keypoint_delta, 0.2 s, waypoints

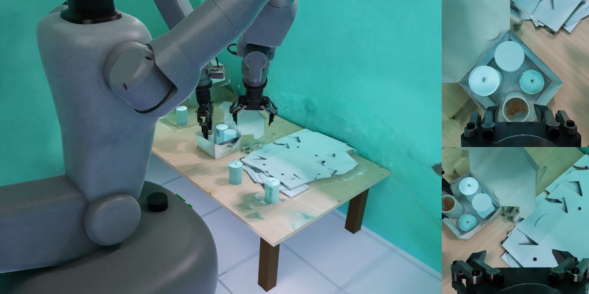R 96 603 1172, 2 94 34, 100 0 -7, 97. L -48 696 1289, 9 100 -1, -18 0 -98, 53. Camera 755, 0 50 86, 100 1 0

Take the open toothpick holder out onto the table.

R500500500536500497464500503 L501500500505501540490501460
